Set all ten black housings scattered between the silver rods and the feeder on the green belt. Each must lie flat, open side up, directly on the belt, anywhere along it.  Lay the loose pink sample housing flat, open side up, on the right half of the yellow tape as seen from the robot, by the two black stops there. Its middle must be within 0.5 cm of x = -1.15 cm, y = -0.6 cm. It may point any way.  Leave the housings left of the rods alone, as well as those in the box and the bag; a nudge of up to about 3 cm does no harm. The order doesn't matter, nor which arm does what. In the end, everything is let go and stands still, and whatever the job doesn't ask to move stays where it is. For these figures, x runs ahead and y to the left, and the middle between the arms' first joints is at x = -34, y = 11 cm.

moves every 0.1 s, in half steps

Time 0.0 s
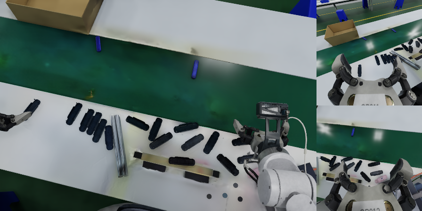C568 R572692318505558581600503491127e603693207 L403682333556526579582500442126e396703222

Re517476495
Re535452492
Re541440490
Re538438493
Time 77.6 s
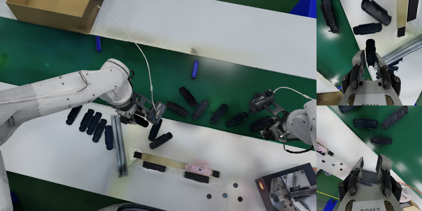C568 R589721319487597522586500552037e583606248 L482732332524597490456501410027e405644300

hold
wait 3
L512500521500484500490
L523502543500470500490
L526502553501466502490
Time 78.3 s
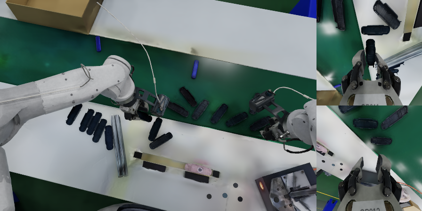C568 R589721319487597522586500552037e583606248 L485732337526596493470501405027e408644301

L524502553501464502490
L526502553502464501490
L526504553502466501490
L526514547500466500490
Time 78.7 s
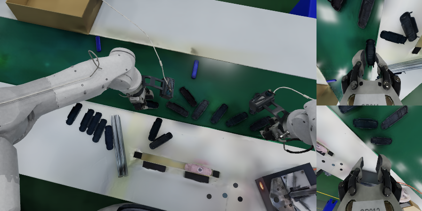C568 R589721319487597522586500552037e583606248 L490733348526597500496501400027e416645303

L524524545500464500490
L512538526498478501490
L504546507498490501490
L499542498
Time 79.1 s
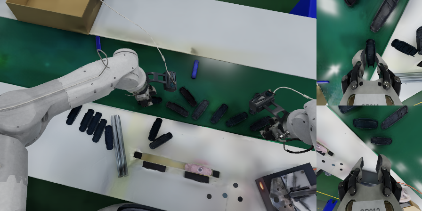C568 R589721319487597522586500552037e583606248 L493740353526597504510501400027e421649303

L499532496
L500518500500500500514
L500512500500500500513
L501506498500500500509
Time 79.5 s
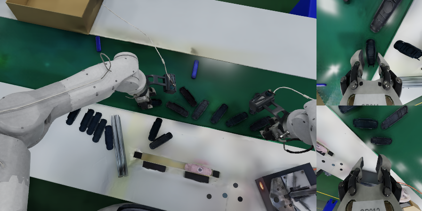C568 R589721319487597522586500552037e583606248 L492743353526596504510501401038e422651303

hold
L501488498
L500474500
L501444502
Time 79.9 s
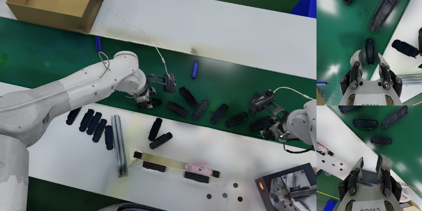C568 R589721319487597522586500552037e583606248 L492740352526597503510501401038e421650303

L501424502e477480500
L503446503e485492500
L506482500
hold
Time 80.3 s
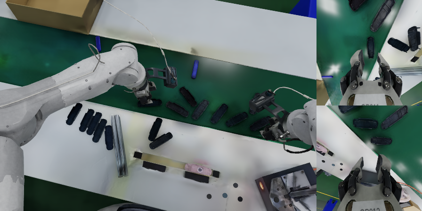C568 R589721319487597522586500552037e583606248 L493731353526596504510501401038e418647303

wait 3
L502502487499486504500
L505502476498470509500
L509500468498466509500
L509500468498464507500
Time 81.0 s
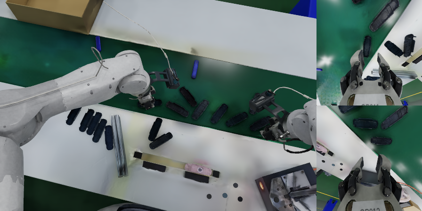C568 R589721319487597522586500552037e583606248 L493732348519598508532502405038e418648303

L509500468496464507500
L507500467496464507500
L511500466496466507500
L511502466494466508500
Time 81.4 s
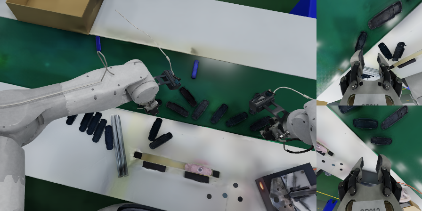C568 R589721319487597522586500552037e583606248 L494732342510599509557502418038e420648303

L511502466493464506500
L509502466493464506500
L509502468493464506500
L511502468493464504500
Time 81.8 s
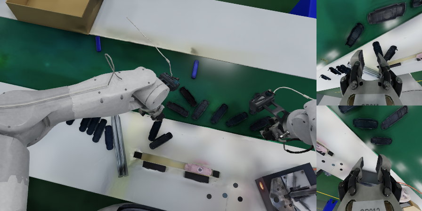C568 R589721319487597522586500552037e583606248 L495732335503600507578502437038e422649303

L508502479497480503500
L505502482497484503500
L505500482495480504500
L507500481494480502500
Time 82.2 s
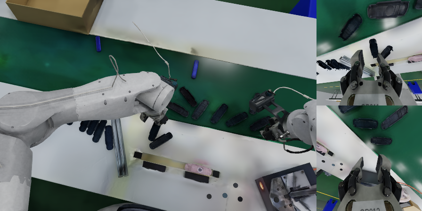C568 R589721319487597522586500552037e583606248 L497733332500600504586502449038e424650303

L505500488496486501500
L503502489498488501500e507488502
L504502486496486501500e507486502
L502500491499486502500
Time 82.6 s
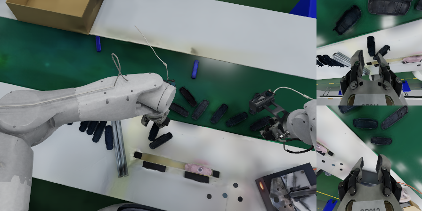C568 R589721319487597522586500552037e583606248 L497733329499600501591501459038e425649304

L504500491499486502500
L502500493498492501500
L503500495
hold
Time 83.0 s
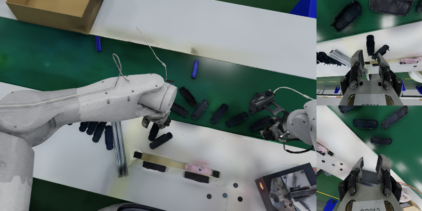C568 R589721319487597522586500552037e583606248 L498733328499600500593501463038e426650303

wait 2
L500526500
L500550500
L499550498
L499538498
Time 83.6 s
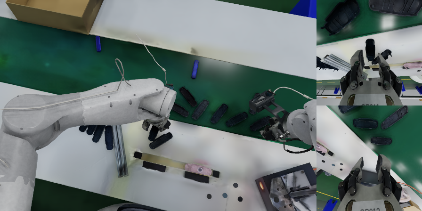C568 R589721319487597522586500552037e583606248 L498740328499600500593501464038e427653303

L501524502
L498518501
L500508500500498500473
L500504500500500500473
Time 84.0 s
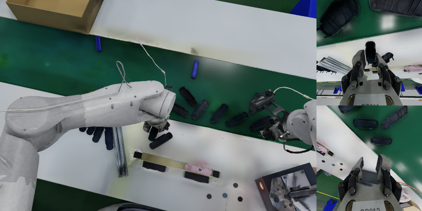C568 R589721319487597522586500552037e583606248 L497743327499600500593501464028e427655303

L501500502500500500484
L501500502500500500486
L501500502502500501486
L502500501502500501486
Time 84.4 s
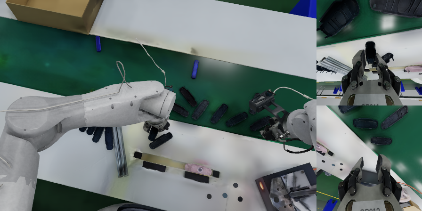C568 R589721319487597522586500552037e583606248 L497743328499600500593501464027e427655303

L502490499
L500478500
L498452501
L501432502
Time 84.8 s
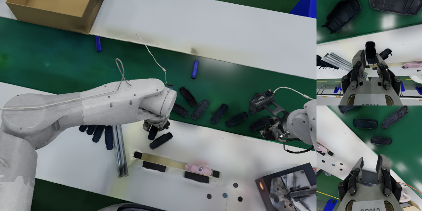C568 R589721319487597522586500552037e583606248 L497737327498600500593502464027e427652303

L503452503
L503482503
hold
hold
L480500525498504501490
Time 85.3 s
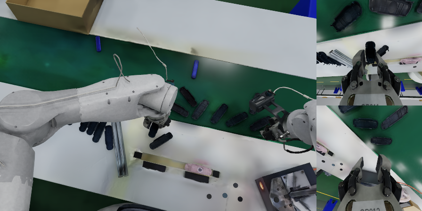C568 R589721319487597522586500552037e583606248 L497733328499600500593501463027e426649304

L464500548498510501490
L459500558502508499490
L462500555502508499490
L459500558501510502490
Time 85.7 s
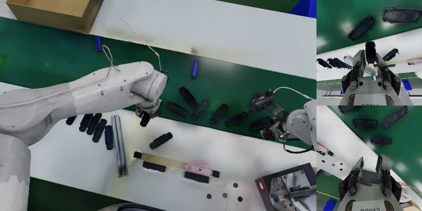C568 R589721319487597522586500552037e583606248 L491733337500600500590501456027e424648304

L454498563501510502490
L471498542
L471500542501504502490e504484501
L465500550500510500490e509486502
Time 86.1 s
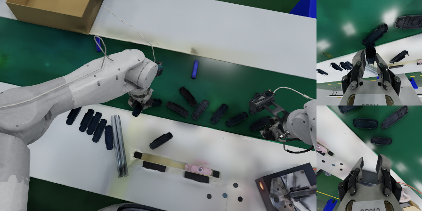C568 R589721319487597522586500552037e583606248 L484733348499600499586500449027e424646304

L453498568504510501490
L471500542
L473508537501504502490
L468516547498512501490
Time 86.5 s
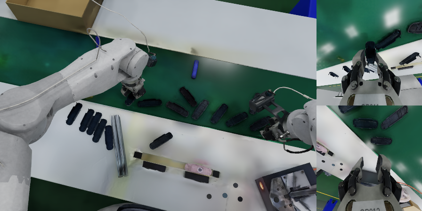C568 R589721319487597522586500552037e583606248 L477734358500600500582501443027e426646304

L462518549501508502490
L477532528
L494546508
L500544500
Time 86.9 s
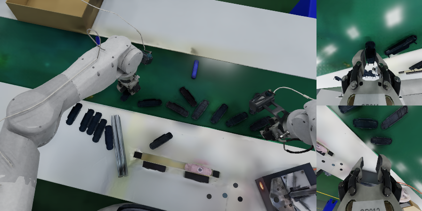C568 R589721319487597522586500552037e583606248 L473740363499600501581501441027e430650303

L498534501
L500518500500502500514
L499510498500502500513
L501504502500500500509
